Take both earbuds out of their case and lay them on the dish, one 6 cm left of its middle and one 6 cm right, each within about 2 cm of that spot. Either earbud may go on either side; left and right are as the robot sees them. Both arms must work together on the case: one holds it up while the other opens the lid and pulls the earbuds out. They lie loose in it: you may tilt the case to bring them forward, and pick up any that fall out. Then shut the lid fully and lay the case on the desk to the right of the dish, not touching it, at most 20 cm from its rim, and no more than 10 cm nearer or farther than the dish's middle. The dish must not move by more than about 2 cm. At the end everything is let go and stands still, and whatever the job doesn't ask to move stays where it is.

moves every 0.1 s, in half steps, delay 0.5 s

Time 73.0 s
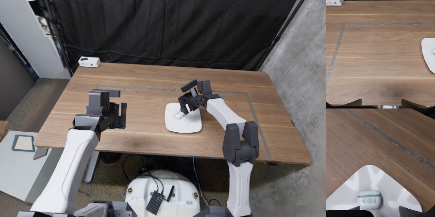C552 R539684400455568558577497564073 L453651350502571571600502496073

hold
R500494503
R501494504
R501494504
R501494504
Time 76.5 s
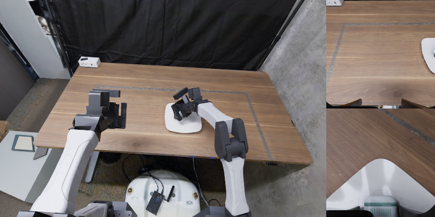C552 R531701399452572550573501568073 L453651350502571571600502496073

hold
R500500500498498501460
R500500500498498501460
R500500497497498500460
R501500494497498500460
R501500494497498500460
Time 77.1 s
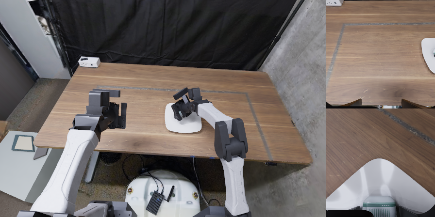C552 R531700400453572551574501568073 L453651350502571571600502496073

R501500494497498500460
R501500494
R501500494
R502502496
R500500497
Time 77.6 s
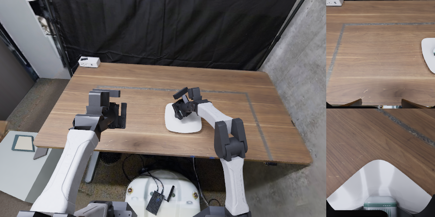C552 R531700400452572551574501568058 L453651350502571571600502496073

hold
hold
R500488497 L510504503502506499500
R500474497 L519508508503512498500
R500460497 L538518516505524494500
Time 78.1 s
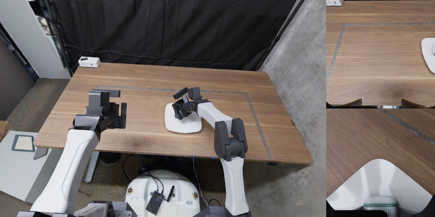C552 R531700400452572550573501568058 L453651350502571571600502496073

R500446500 L556528520505534491500
R499430498 L570542522505544491493
R501418494 L579554520504550489493
R499420486507490502490 L581558523504554489494
R497422477508482504490 L582560528504556489500
R497426467511468504490 L584560527506558488493
R495430458512458506490 L585560525506558488500
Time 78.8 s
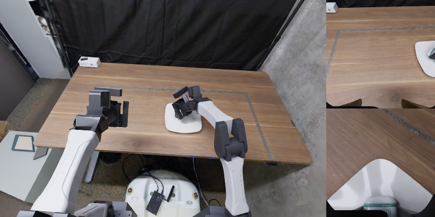C552 R531698399453574548573503568058 L458650353512566574599499485068

R498438448513452507490 L585558523506560488495
R502450440510448507490 L584556521507560487500
R507462434508446507490 L585558518507560487495
R508468431506444505490 L585558515507560487500
R506470430506444505490 L584558514507562487495
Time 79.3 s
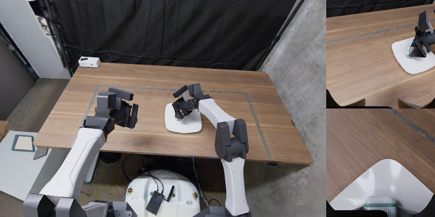C552 R529693395446574540564505577058 L471656359539560570589494456058

R504466429508444507490 L583554512507562487500
R504462436508448507490 L581544516512560486495
R504460446510452507490 L583530522515560483500
R504458462510462507490 L584524524518558484494
R504466472510470507490 L583526522518558484500
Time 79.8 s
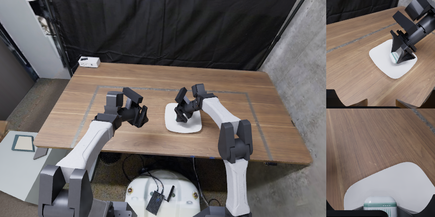C552 R528691384433571521535506593058 L486663364565552556569490428050

R507474482508482504490 L579532517513556485495
R507480490505490504490 L570534512512552486500
R509482498504496502490 L554532504507542490500
R507482502 L544532494501534492500
R509482505 L537534489497530492500
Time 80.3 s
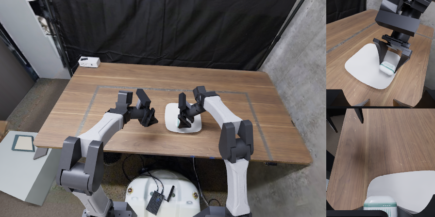C552 R527688375427568502508505600058 L500670370584543533540491409037

R508486504 L533540487494528495500
R508486504 L529544485490524497500
R505488504 L524546482489520499500
R501488502 L521544481486518498495
R498488501 L521542481486516498495
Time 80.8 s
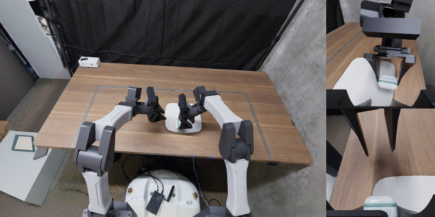C552 R527688373427568499503505600058 L510671375593533516517501401037

R497488500 L521542484487516500500
R498490501 L518542481487516500500
R498490501 L513540480486512501500
R498490501 L507540480484508502500
R498490501 L504538479483506501500
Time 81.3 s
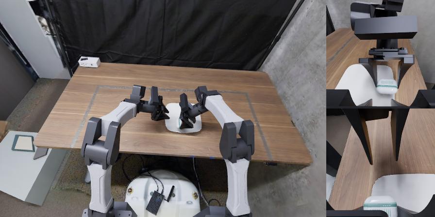C552 R529687373426568499503505600058 L515673377595531507506503400029

R498492501 L503536480483506501500
R498494501 L504536482484504502500
L504538482484504502500
L502534483487504503500
L502522486490502500500
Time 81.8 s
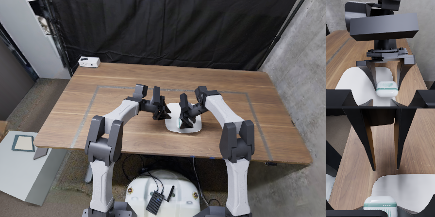C552 R529687373426568500503504600058 L517674377595530503502504400031

L501508492
hold
hold
hold
R499504498
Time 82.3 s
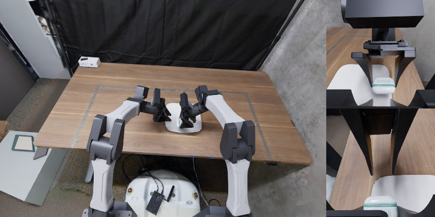C552 R529686373426567500503503600058 L517678374595531499500498400031

R499504498
R500504497 L512502499500500500492
L523502500501500502492
L535502503503500500488
L539504505503498500495
L526508510504496502495
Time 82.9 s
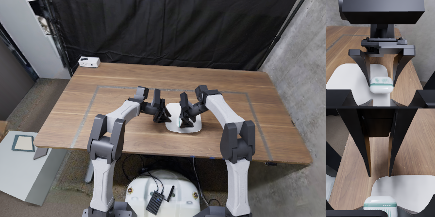C552 R528686374426567501503503600058 L517678374595531499499497400031

L521512514504494502496
L516516518504492505493
L516518518504492505500
L512518516504494505506
L509524515501494504500
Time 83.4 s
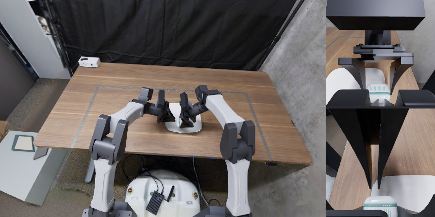C552 R528686374426567501503503600058 L524678372596529495496496400015

L508530517501492504500
L503530518501492504500
L504532515502492506500
L504534515502494506500
L502532516502494506500
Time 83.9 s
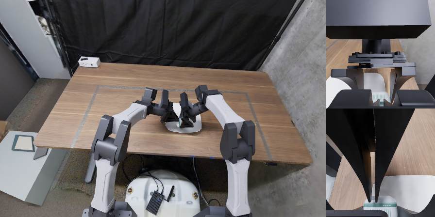C552 R528686374426567501503503600058 L527677372596528495496497400004

L499530516501494504500
L497524515501494504500
L497520515502494506500
L497520515502494506500
L497520515502494506500
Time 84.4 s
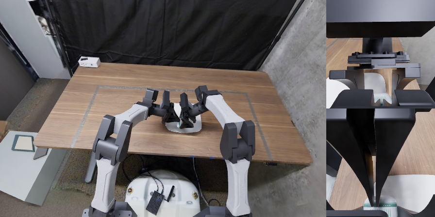C552 R529686373426567500503504600058 L529679372596529496497497400004

L497516512502494503500
L499508511
L499502508
L498502507
hold
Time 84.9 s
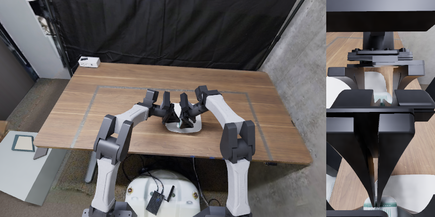C552 R529686373426567500503504600058 L528681372595530497498496400004

L498502497
L499502496
L499502496
L499502496
L499502496
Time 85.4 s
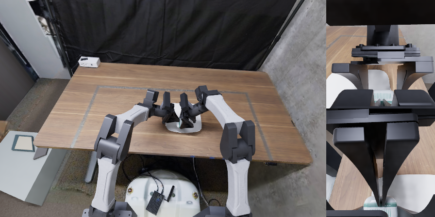C552 R529686373426568500503503600058 L528682374595531500500499400004

L499502496
L499502496
L499502496
L499502496
L499506496
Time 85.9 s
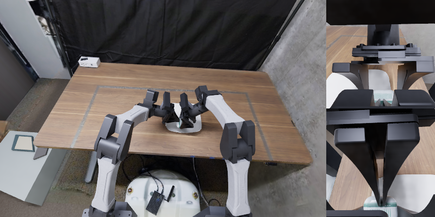C552 R529686373426568500503504600058 L528682374595531500500499400004

L499512496
L495512496
L492512496
R498496501 L489514496
R498496501 L488516494
R497496502 L485518494
R497496502 L484520495
R498496504 L482522496495500504500
R498496504 L481526495494500505500
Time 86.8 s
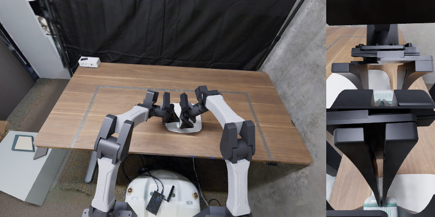C552 R529687373427568500503504600058 L529682374595530499500500400004

R498496504 L482530496494498505500
R498496504 L481534495494498505500
R500496503 L482540496492498506500
R500498503 L485544497492498506500
R498498504 L484544495492498506500
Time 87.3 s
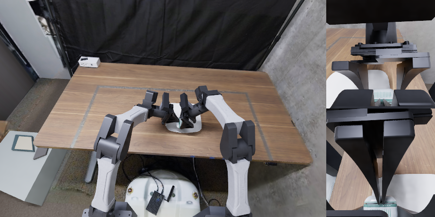C552 R529687373427568500503504600058 L528682374596529498498501400004

R498496504 L479546496490496507500
R498496504 L472544496490496507500
R500498503 L468538497490496507500
L469516496495498506511
R503504500 L473494491496498505511
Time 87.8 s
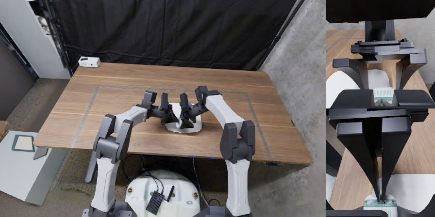C552 R529687373427568500503504600058 L527683374596527498497502400004

R503504500 L479484483498498504514
R503504500 L485476477498498504507
R503504500 L488474474498496504505
R503504500 L494472482
R503504500 L499468488
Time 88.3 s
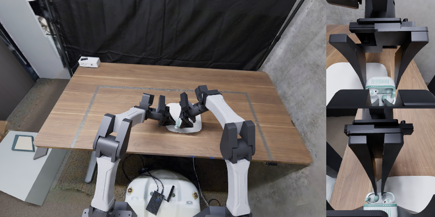C552 R528686373426567500503503600058 L523687373596529497498498400016

R503504500 L502460499505496504500
R503504500 L500450507508496501500
R503504500 L502448509510498500500
R503504500 L502448509510498500500
R503504500 L502448509510498500500
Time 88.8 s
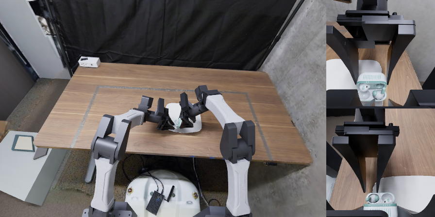C552 R528686373426567500503503600058 L522690368595530496498493400024

R503504500 L502448509512498499500
L503450508510500497500
L503464508509500498500
L502484506
L502498503
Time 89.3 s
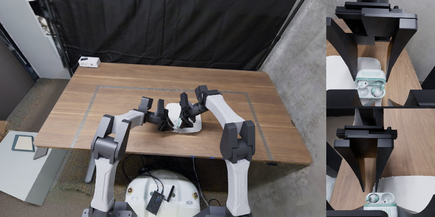C552 R528686373426567500503503600058 L521690368595531497499493400024

L502500503
L502500503
L502500503
L502502503
L501504502
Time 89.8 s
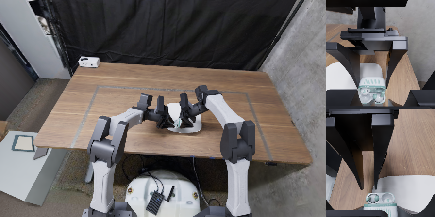C552 R528686374426567500503503600058 L521684369595531499500497400024

L500506500
L500506500
L500506500
L500506500
L506510498500500503500
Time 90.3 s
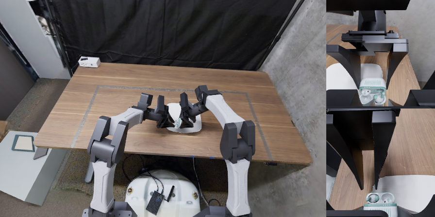C552 R528686374426567500503503600058 L522683369595531499500498400024

L513514497499500506500
L516516495500498507500
L518518497502498509500
L512518499500498507500
L508516501500498507500
L508516504503496508500
L508514504503498508500
L510514503504498505500
L507510502
L502510503
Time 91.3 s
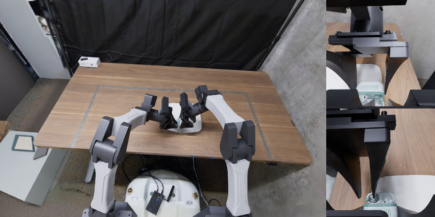C552 R528686374426567500503503600058 L525685368594535499499500400024

L499508506
L498508504
L500506503
L500506503
L500506503
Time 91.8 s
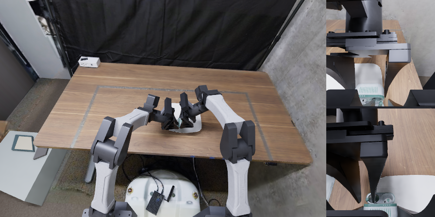C552 R528686374426567500503503600058 L527686368593538500500501400024

L500506503
L498508501
L499508498
L498510497
L498510497
L498510497
L498510497
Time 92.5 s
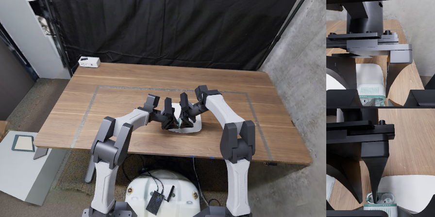C552 R528686374426567500503503600058 L527685368593537501500503400024

L495512494494500502500
L494512492494500502500
L495508494494500502495
L497506492494500502495
L497504492494500502491
L498504494496500501492
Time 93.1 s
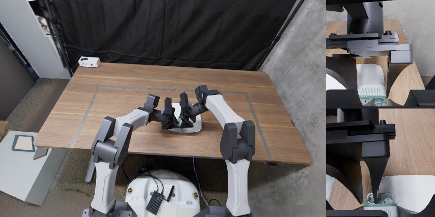C552 R528686374426567500503503600058 L527686368593537501500503400024

L498504494496500501493
L498504494494500502495
L497504492494500502495
L498504494496500501495
L500504493496500501496
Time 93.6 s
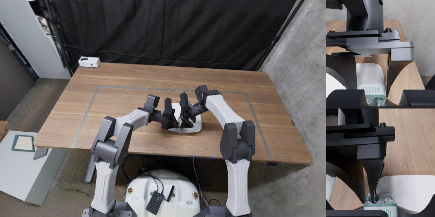C552 R529686374426568500503503600058 L527686368593537501500503400006

L498504494
L498504494496500501505
L498504494
L498504494
L498504494
L498504494
L500504493
L500504493
L498504494
L498504494
L498504494
L499504496
L499504496
L499504496
L498504497
L498504497
R500498503 L499502498
R498498504
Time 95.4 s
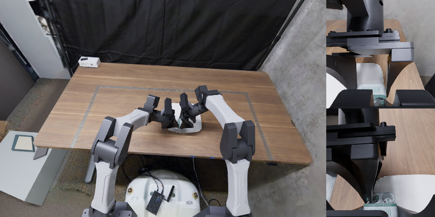C552 R529686373427568499503504600058 L527686368593537500500501400005

R498498504
R498498504
R498498504
R500498503
R500498503
R501498504 L502498499500502500500
R501498504 L502494499500504497500
R504498505 L504488499502504493500
R504498505 L508482501505506491500
R508498507503502500490 L508480501506508488500
R509498508 L508476501507510487500
R512498509 L510472503509510485500
R516498511503504500490 L510470503511510484500
R521498511503506500490 L509470505511510484500
R527500515503508500490 L509468508512510483500
R533500517504508499490 L506466511512508483500
R541500521503510498490 L505466514513508485500
R547502522505512496490 L502468516513506485500
R553504523504512495490 L499468518513506485500
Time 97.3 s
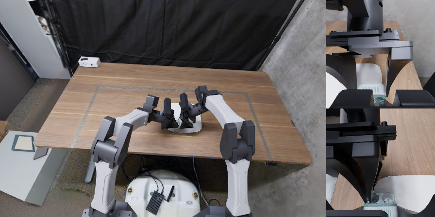C552 R528686373426567499503505600058 L527686367593536499499501400005

R560504525505514494490 L495470519513504487500
R564506527505514491490 L491472522511502489500
R562508525505512486490 L491478527510498493500
R560510525507512482490 L488482534507492500500
R561510524506512475490 L487490548503482508500
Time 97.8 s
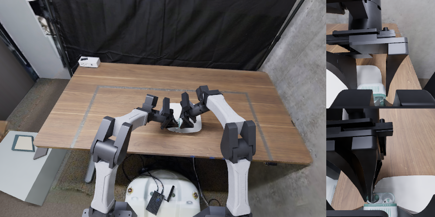C552 R529685373424564500504506600058 L526684368594533498498502400005

R561510524504512469490 L485494562499472516500
R562510525505510464490 L481500577498464524500
R563510522504510459490 L479506587499458531500
R560516512498510458490 L472518592495452536500
R554526499491510456490 L464532591493448540500
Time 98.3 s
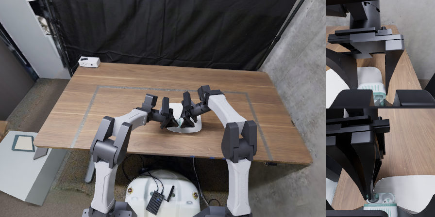C552 R529685373422563500505506600058 L526684368595532498498502400005

R550530489487508457490 L459540595493446543500
R545528480481508459490 L453542599495444546500
R542524473479508460490 L451538603500446546500
R538520464476508463490 L452532605506448544500
R532522453473506465490 L458522596514458535500
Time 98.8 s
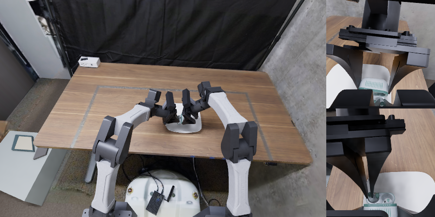C552 R533682379431572508507496600058 L528683375590544508512495401005

R524524456474506467490 L473508579517470522500
R517534459475504471490 L492486569522484509500
R514542462474502472490 L508468572528492501500
R515542463476502478490 L517460575534496494500
R516538465478504481490 L521460573534498492500
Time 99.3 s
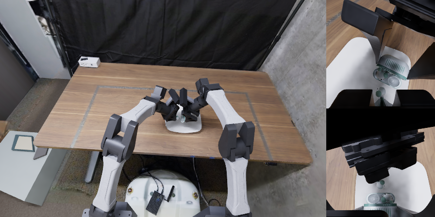C552 R538681382444582511509492599058 L521694383570569521539488409005

R516534465479504486490 L524462570533500490500
R514532466479504486490 L524466570533500490500
R510530470481502489490 L524472570533500490500
R505524476487500493490 L525478572533500490500
R502508486494500495490 L525478572533500490500
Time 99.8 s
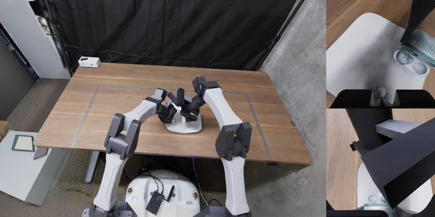C552 R538682381451587510509494599058 L517700383562576522547488412005

R499498496 L524476570533500490500
L522476569533502490500
R500496503 L522476569534502492500
R500496503 L522476569534502492500
R500496503 L522476569534502492500
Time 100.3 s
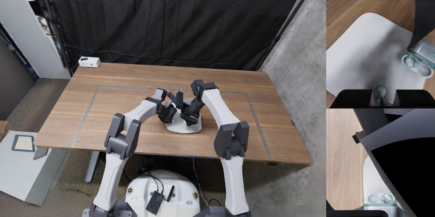C552 R540686377457590502510502599058 L518700383562575523547488413005

R500496503 L520476563531502491500
R500496503 L518474557527502492500
R500496503 L516474551525502493500
R500496503 L515472546524502495500
R500496503 L512472536521502494500
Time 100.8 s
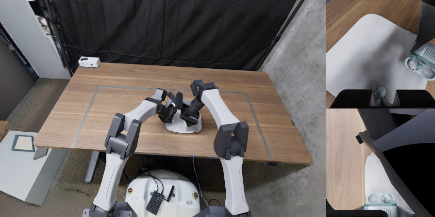C552 R540686376458591502510503599058 L518701385562574524547489412005

R500496503 L512474529516500495500
R500496503 L509474521514500495500
R500496503 L507476512509500495500
R500496503 L505480506
R500496503 L503486500
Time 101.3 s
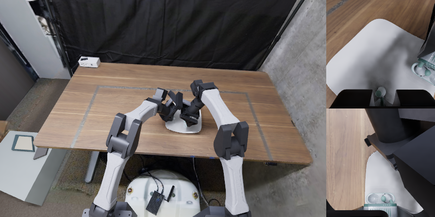C552 R540686376458591502510503599058 L519701389563572529547495412005

R500496503 L500488497
R500496503 L502488496
R500498503 L502488496
R500496503 L500488497
R500498503 L500490497
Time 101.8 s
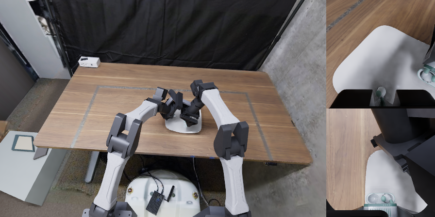C552 R540686376458591502510503599058 L520700392564569533547499412005

L500490497
R500498503 L500490497
R500496503 L500490497
L500490497
L500490497
L500492497
L500494497
L499500496
L499504496
L499506496
L499506496
L499506496
L499506496
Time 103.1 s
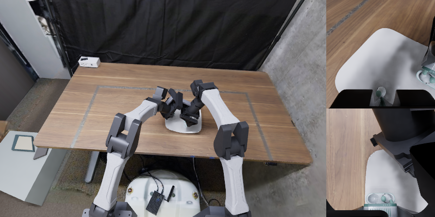C552 R540686376458591502510503599058 L520698393564569534547500412005

L499506496
L499506496
R497500500500500507490 L499506496497500500526
R497500500501500512490 L499504496497500500526
R496500498501500522490 L507490500500502497518
R500500493500498530490 L512476503502504493500
R504498495501500537490 L519456508504506489500
R503494498503500540490 L523436513507508487500
R497492500506498541490 L520436510509512485500
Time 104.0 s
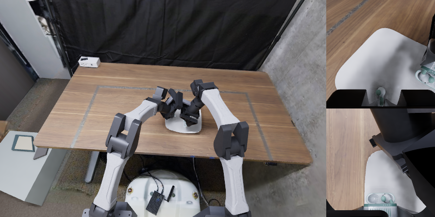C552 R539686377456590503510502599058 L520698393564569534547499412032

R490492497506496541490 L518440507511514484500
R488492497507496535490 L512448496508522481500
R489492496505496529490 L505454491510528477500
R494492495503496520490 L502460486509534473500
R495492494503498513490 L498464481510538470500
